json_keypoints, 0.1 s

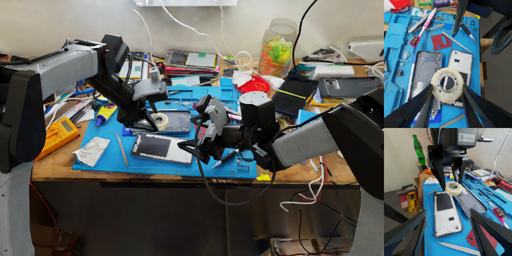R 351 2 92, 34 88 -32, 93 -37 -2, 79. L 402 94 81, -4 -60 -80, -100 -4 8, 50. Camera -123 -5 703, 62 0 -78, 0 -100 -1
{"right": {"points": [310.0, -103.5, 130.9, 304.8, 20.6, 92.9, 397.1, -15.6, 91.4]}, "left": {"points": [407.0, 166.7, 176.2, 367.1, 92.9, 83.6, 436.6, 95.6, 77.8]}}

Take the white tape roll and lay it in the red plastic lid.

{"right": {"points": [309.9, -103.5, 130.8, 304.5, 20.7, 92.8, 397.4, -15.7, 91.5]}, "left": {"points": [412.1, 159.2, 187.4, 368.0, 88.4, 96.4, 425.0, 77.5, 95.8]}}
